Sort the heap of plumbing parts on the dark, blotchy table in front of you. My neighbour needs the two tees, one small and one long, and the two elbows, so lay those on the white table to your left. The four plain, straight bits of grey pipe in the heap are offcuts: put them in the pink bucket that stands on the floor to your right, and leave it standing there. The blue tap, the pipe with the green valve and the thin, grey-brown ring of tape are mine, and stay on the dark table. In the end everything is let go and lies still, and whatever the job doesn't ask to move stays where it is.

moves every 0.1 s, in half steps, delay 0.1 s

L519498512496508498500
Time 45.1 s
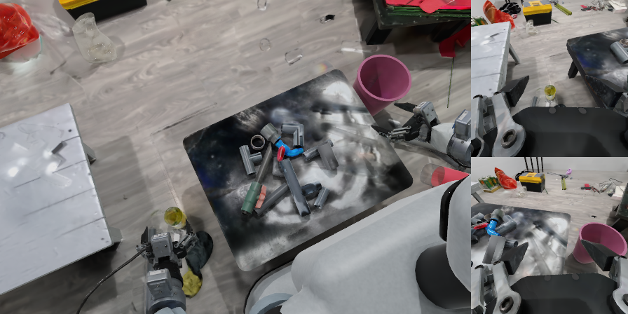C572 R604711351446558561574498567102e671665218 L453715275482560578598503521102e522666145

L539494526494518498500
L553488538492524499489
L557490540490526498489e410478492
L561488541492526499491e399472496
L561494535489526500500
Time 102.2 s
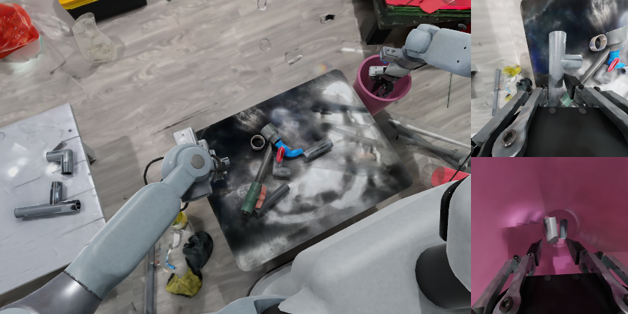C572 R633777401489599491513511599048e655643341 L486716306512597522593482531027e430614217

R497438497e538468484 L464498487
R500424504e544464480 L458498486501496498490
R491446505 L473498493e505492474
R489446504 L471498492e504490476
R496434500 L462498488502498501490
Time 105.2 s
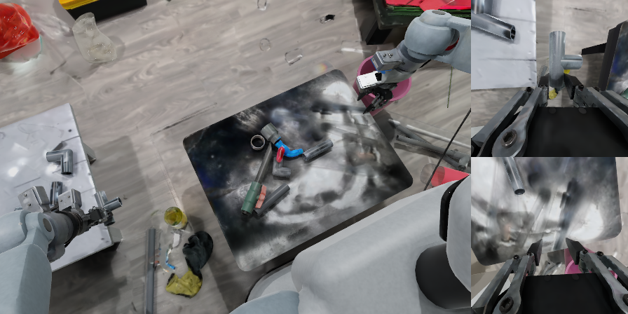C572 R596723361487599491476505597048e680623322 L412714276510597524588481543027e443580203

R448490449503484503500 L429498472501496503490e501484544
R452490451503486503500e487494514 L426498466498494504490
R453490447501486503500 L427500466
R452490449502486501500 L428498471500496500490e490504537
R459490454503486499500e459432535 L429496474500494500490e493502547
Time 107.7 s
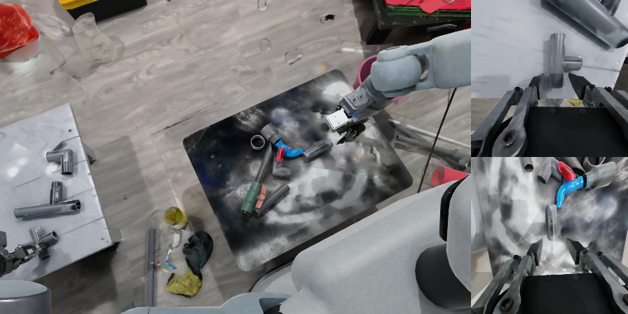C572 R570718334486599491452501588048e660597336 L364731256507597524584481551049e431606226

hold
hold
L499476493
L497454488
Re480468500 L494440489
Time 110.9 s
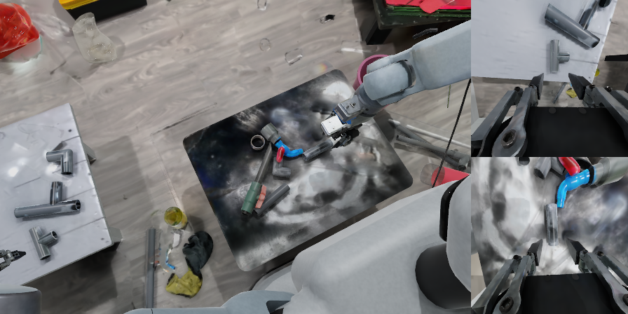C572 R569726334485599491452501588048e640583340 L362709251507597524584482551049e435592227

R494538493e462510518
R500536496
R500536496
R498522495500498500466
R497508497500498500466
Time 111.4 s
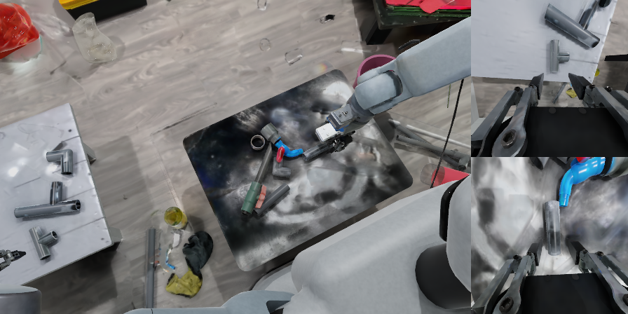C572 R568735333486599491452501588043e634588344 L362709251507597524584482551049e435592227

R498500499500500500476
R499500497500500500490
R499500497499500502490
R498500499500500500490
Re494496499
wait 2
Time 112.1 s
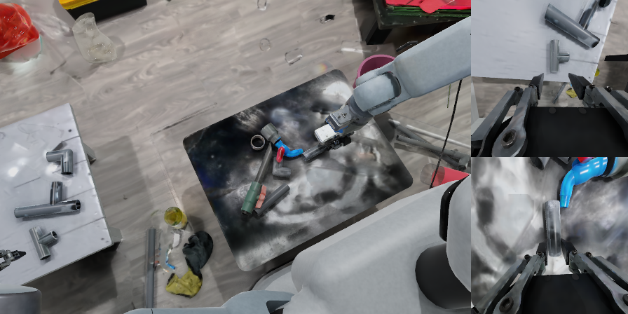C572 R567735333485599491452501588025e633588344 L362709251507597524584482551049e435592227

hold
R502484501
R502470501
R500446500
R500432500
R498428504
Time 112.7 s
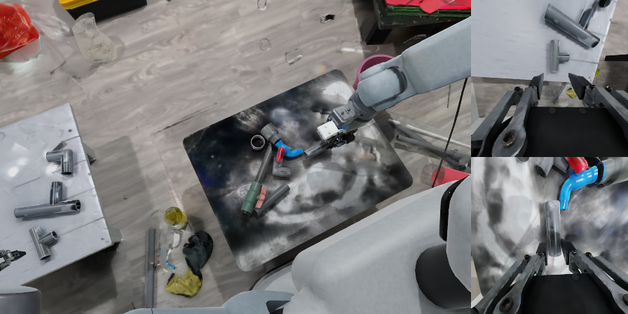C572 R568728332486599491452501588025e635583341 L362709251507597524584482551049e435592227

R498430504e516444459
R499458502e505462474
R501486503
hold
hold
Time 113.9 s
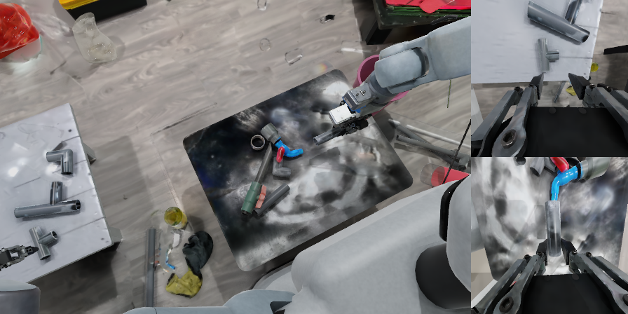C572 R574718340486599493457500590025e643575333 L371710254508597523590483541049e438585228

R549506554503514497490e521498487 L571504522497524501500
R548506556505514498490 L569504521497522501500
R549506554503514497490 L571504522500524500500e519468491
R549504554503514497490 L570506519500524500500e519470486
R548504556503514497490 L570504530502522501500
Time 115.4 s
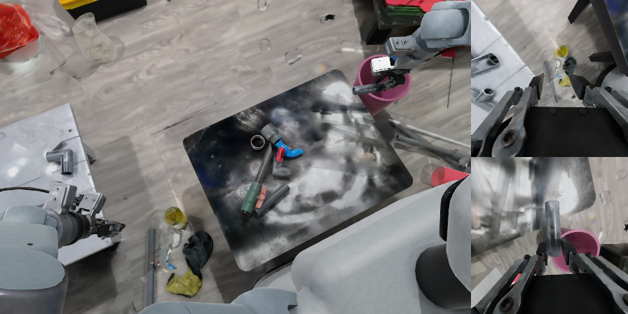C572 R611722379493600505490495599025e658582328 L422713272515598514597488477049e453564234

R548506556503514497490 L570502526500524500500e512490498
R549508554503514497490 L567502527501524503500e509490495
R550510552502514496490 L571502528504524502500
R550510552502514496490e509528508 L570502526502524501500
R549512554503514497490e510532511 L570502526502524501500
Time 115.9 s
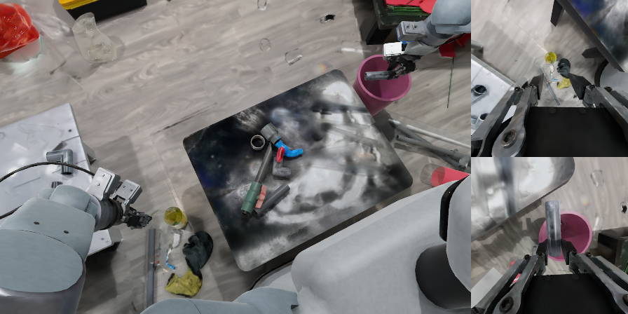C572 R623724392497600507502493600025e660586330 L440713279517598511590490457049e457561236

R549516554503514497490 L570504526501526503500
R542520544502512496490 L570504524499526502500
R536522537502510496490 L568504523500524500500e501500507
R526520526501506498490 L567504522502524501500e498502504
R517520521 L570504526504524502500
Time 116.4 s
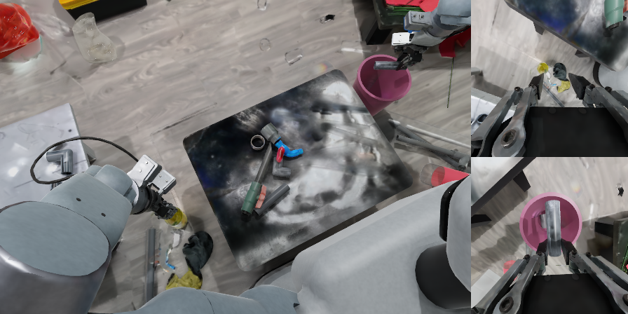C572 R634728403500600509512491599025e659592334 L457714285517598508578491438049e460559241

R511522516501504498490 L570504526502524501500
R510524511 L568504523502524501500
R508526508 L566504524501526503500
R504528506 L568504523501526503500e501506522
R501516503 L568504525502524501500e498510519
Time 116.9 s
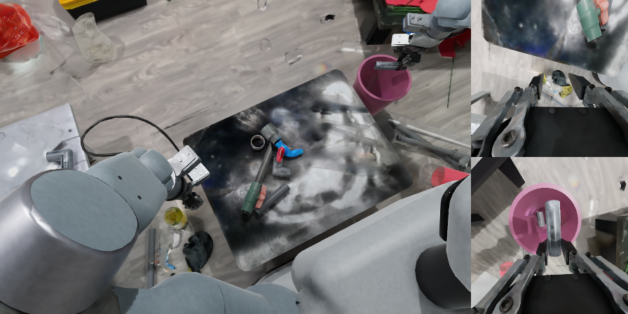C572 R637734406501600510514490599025e658596337 L474715291517598506563494423049e463559248

R499506502 L570504526503524499500
L568504525502526501500
L568504525502524501500
L566504524504524502500
L566504524504524502500e504514530
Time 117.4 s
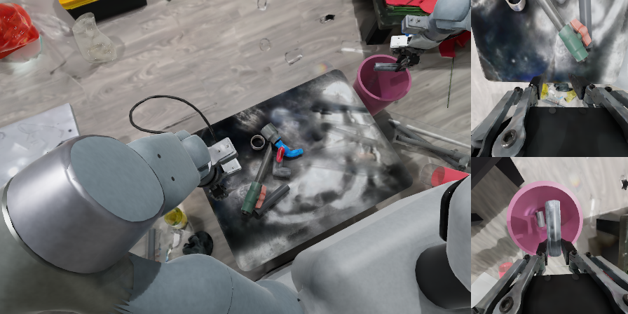C572 R637735406501600510514490599025e657597337 L491716297518598504545495411049e466561256

L568504525502526501500e498518530
L571502528503524499500
L566502529502524501500
L564504528504524502500
L566504529504524502500e493530532
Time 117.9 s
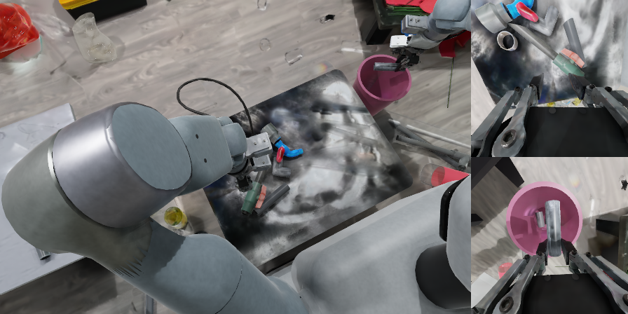C572 R637735406501600510514490599025e657597338 L509717303518598501525497403049e470564265

L566502529504526502500e481538529
L572500529503524497500
L564502528503522499500
L539502521503514499500e489528519
L531500518503512499500e475534513
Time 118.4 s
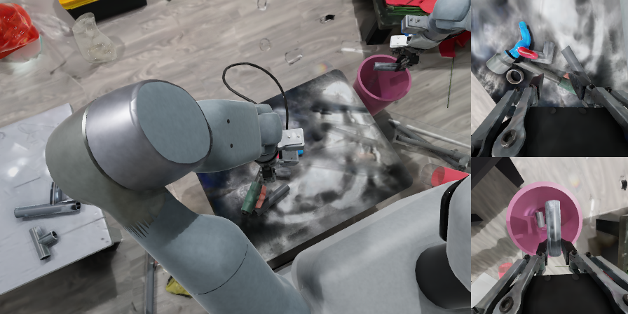C572 R637735406501600510514490599025e657597338 L524718308517599499504499400049e472569274

L535500515501510498500
L536500518503512499500
L516500513502506501500e487522510
L513500510502504501500e480526507
L518500510501504498500
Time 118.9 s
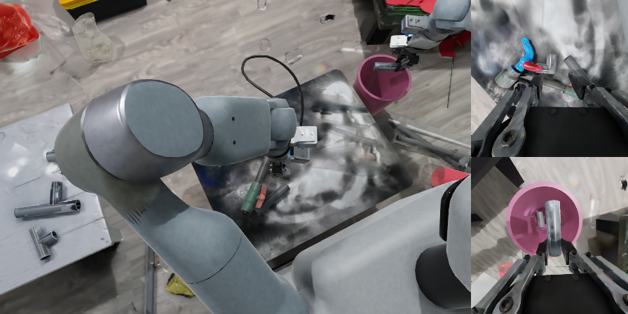C572 R637735406501600510514490599025e657597338 L531718311517599499496499400049e470575278

L518500510501506498500
L510500511
L509500508502504501500e491516505
L509500508e489518504
L512500507501504498500
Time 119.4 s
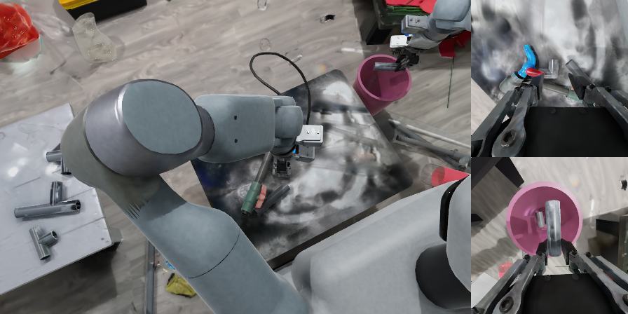C572 R637735406501600510514490599025e657597338 L534718312517598498492500400049e469578279

L509500508
L508500508502502501500
L504498506
L499498506e494508499
L498498506e492508499
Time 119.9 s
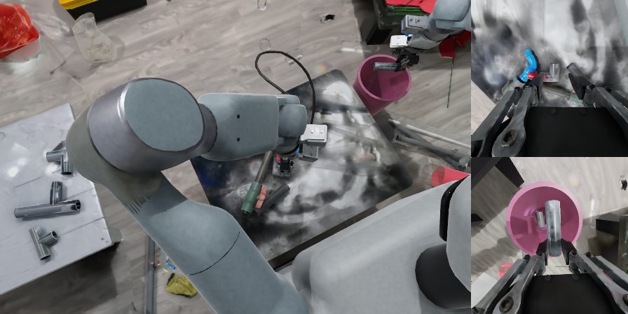C572 R637735406501600510514490599025e657597338 L536718313518598498489500401049e469580281

L500500504
L498500504
L498500504
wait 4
R497522497500502504490 L503524499500502500496
R493546495501502509490 L506546496500504500500
R499562491499500506490 L508554491
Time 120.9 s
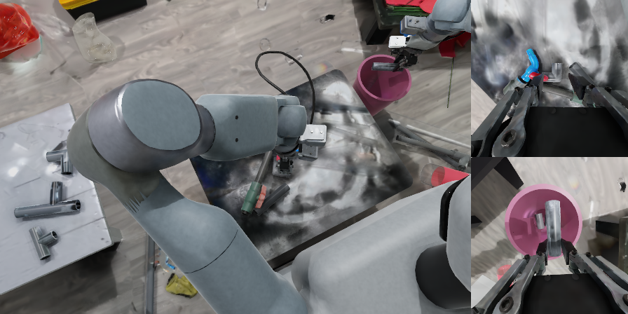C572 R635738407499599510514490598025e657599338 L537721314518598499489501401048e468582282

R503566493498500504490 L508550492e494548524
R502566494 L506542496e489548519
R503566497e494550515 L509536495
R503568499e494552515 L507532499
R503568499 L506534496
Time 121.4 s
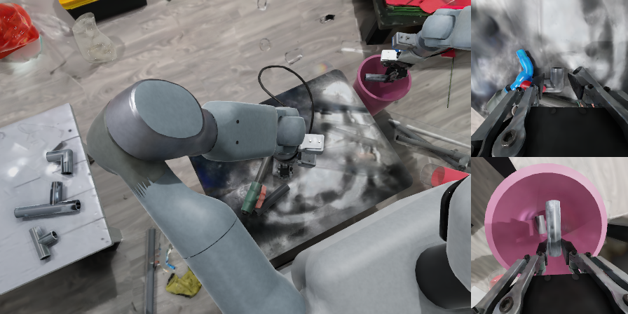C572 R635754406496599510514491599025e655610342 L538732313518598499488501401046e468592287

R503568497 L502520496499500502470
R503566497 L499508497499502502470
R505566498 L500500500500502500479e490512498
R505566498 L500500500500500500489e486512496
R505554498e492548503 L502500496498498499489
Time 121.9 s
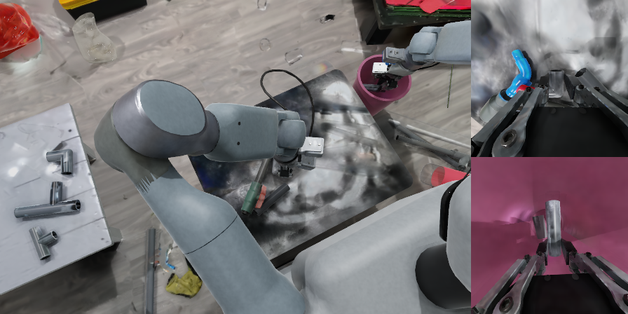C572 R635771406496599510514491599025e650622346 L539736313517599499487501401027e468596289

R505542498e498540499 L502500496498500499489
R504532500 L509496489
R503528499 L515492480
R500524500 L521490476
R503520499 L519490480
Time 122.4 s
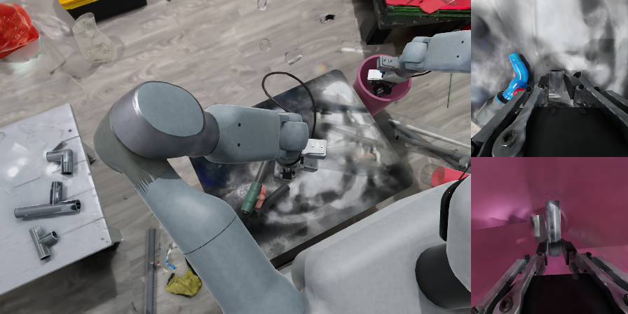C572 R635781406496599510514491599025e647631347 L541735310517598498488500401027e468596289

R503516499 L515490485
R502514501 L510488491
R500510500 L505486498
R503510499 L503486499
R502510501 L502486496
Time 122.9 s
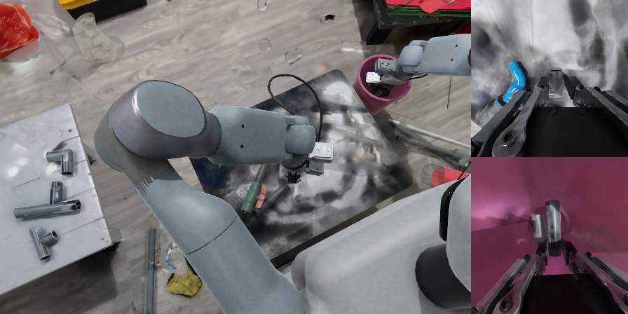C572 R635784406496599510514491599025e645634347 L543732308517598498487500401027e468595289

R500510500 L502486496e506480496
R500506500 L501488498e508480497
L499494502
hold
hold
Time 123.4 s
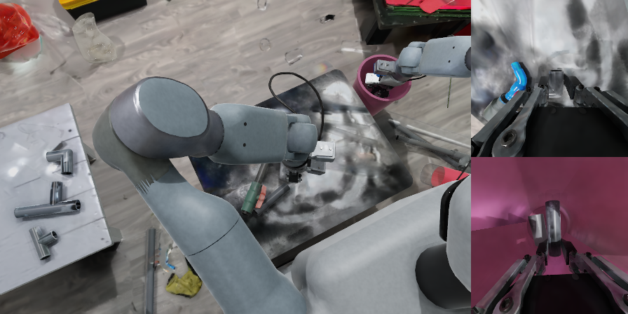C572 R636786406496599510514491599025e645636348 L543730308517598498487500401027e469592288

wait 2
R501506498
R501510498
R501514498
R500508500
R502508501
R501510503
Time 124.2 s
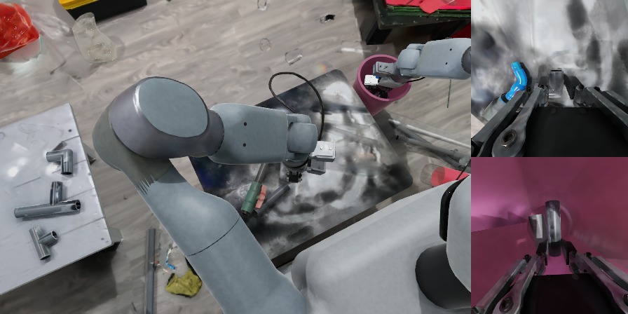C572 R635788405496599510514491599025e644638348 L544730308517598498488500401027e469592288

R502512501
R500508500
R502508501
R500510500
R501512498
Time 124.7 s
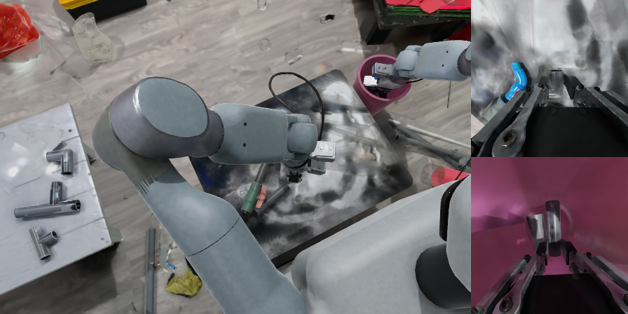C572 R635790406496599510514491599025e643640348 L544730308517598498488500401027e469592288

R501508498
R502508501
R502510501
R501512498
R501508498
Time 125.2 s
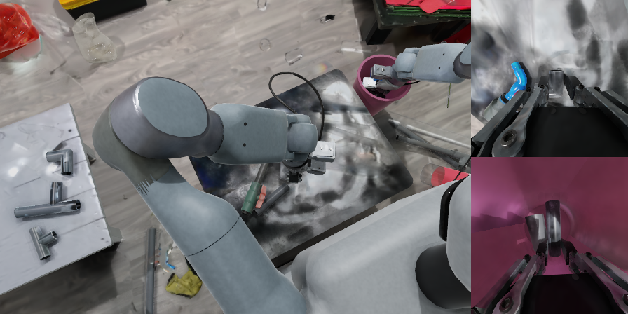C572 R635793406496599510514491599025e641643347 L544730308517598498488500401027e469592288

R502508501
R502510501
R503512499
R501508498
R500508500
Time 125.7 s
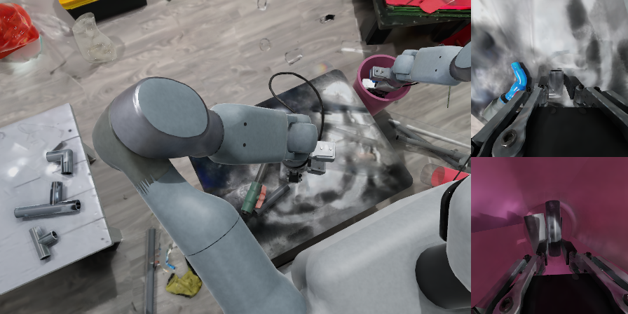C572 R636795405496599510514491599025e640646347 L544730308517598498488500401027e469592288

R500510500
R502512501
R503508499
R501504498
R501500498
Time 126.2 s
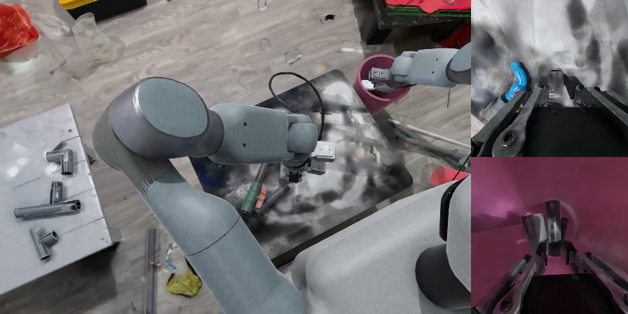C572 R636797406496599510514491598025e639648347 L544730308517598498488500401027e469592288

hold
hold
R501500498500500500518 L498470499
R501500498500500500518 L498440499
R501500498500500500513 L478434499503496499490
L457444493503492499490
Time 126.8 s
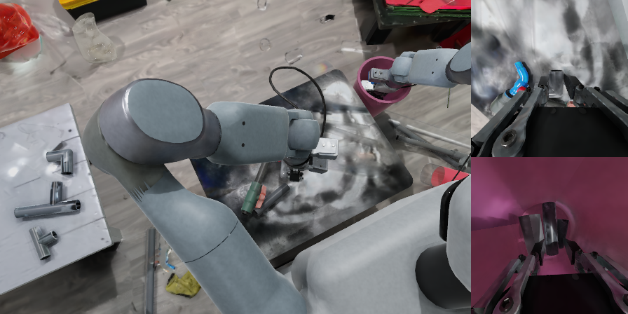C572 R635797406496599510514491599040e640647347 L543723307518598498488500401027e468587284

R502472501 L442470484500488500490e474454443
R502442501 L435488483500486500490e480462450
R500426504 L436498486501488503490
R497424503 L448498489501490503490
R495426502 L457498488500492500490
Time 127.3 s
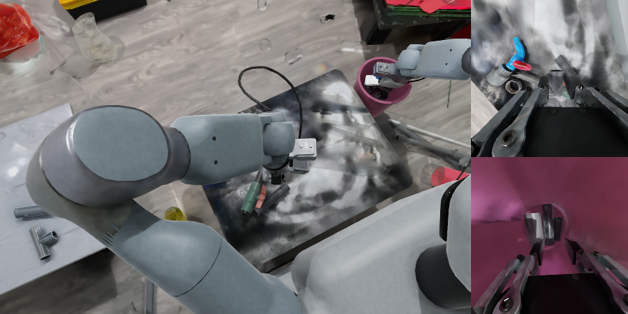C572 R636787405497599510514491599041e645637347 L529717304518598500498500400027e460578271

R495452502e533464488 L470500494500494500490e503476482
R496452500e537468485 L470500494500494500490e509474484
R496438500 L459498493501492503490
R492422508 L452498490500490500490
R494448504 L470498494500494500490
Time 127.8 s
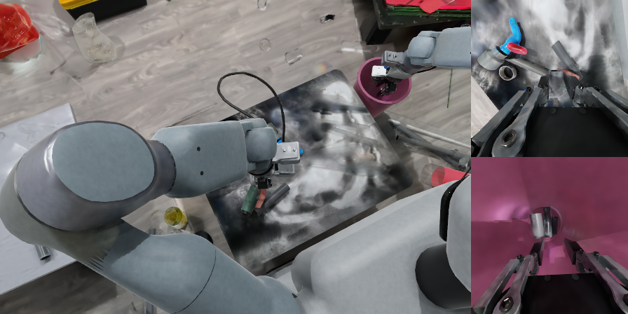C572 R636771405497599510514491599041e654625344 L520717301518598501504500400028e458575265

R497450501 L470500494500494500490
R501438498 L462498492500492500490e494486473
R499424506e544466469 L453498488500490500490e493486466
R496450505e532482477 L468498493501494503490
R491450505 L469500491499494502490
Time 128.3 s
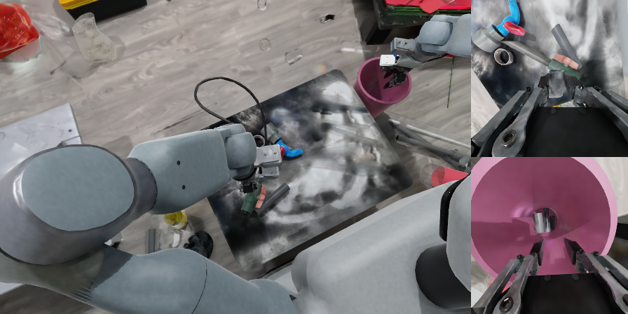C572 R636757405497599510514491599041e661616339 L511717299518598502510500401028e455573257

R495436502 L462498492500492500490
R498424506 L454498491500490500490
R497450503 L469498495502494501490
R489452495 L467498495502494501490
R486442481500496500500 L458498491500492500490
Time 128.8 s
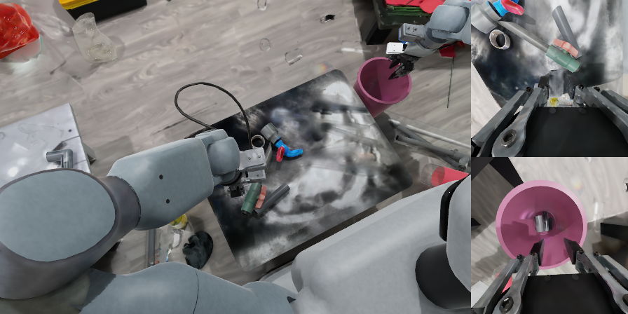C572 R635742405496599510514491599041e667610333 L502716297517598503516500401028e452572250

R479434484501494503500e536486463 L453498488500490500490
R469446476500494504500e535494465 L443498491500488500490e477506447
R458456467501492507500 L434498487500486500490
R451468457500490504500 L427498488502484501490
R451480453498490504500 L428496486502484501490
